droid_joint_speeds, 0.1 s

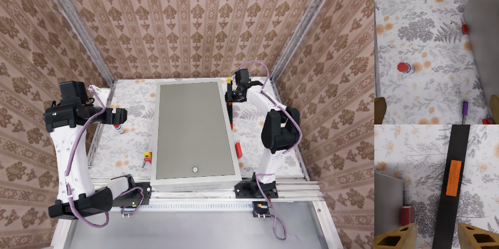R joints 7 112 92 -40 0 7, 482 -231 116, 47 8 -88, 5 -100 -6, 36. L joints 10 67 89 -78 13 17, 258 330 306, 58 -8 -81, -13 -99 0, 92. Camera -108 3 845, 50 3 -87, 0 -100 -3

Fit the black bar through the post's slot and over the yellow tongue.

[0.01, 0.11, 0.08, -0.02, 0.05, 0.06, 0.62, 0.00, 0.00, 0.00, 0.00, 0.00, 0.00, 0.00]
